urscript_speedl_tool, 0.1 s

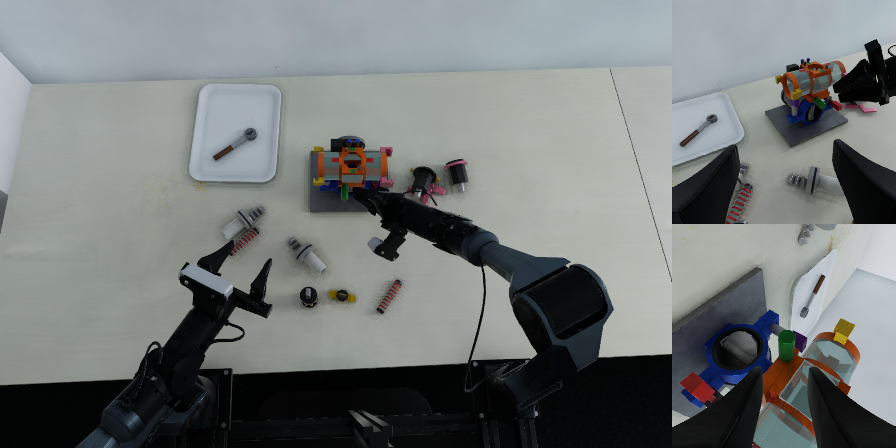R 68 866 368, -70 48 52, -56 -83 0, 30. L -142 782 220, 43 23 87, 90 -1 -44, 73. Camera 993, 1 94 34, 100 -1 0

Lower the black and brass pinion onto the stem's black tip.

speedl(in_tool([0.000, 0.000, 0.000, 0.00, 0.00, 0.00]), a=5) # right
rq_move(174) # right
speedl(in_tool([-0.004, 0.022, -0.003, -0.09, -0.03, -0.05]), a=5) # left
rq_move(77) # left
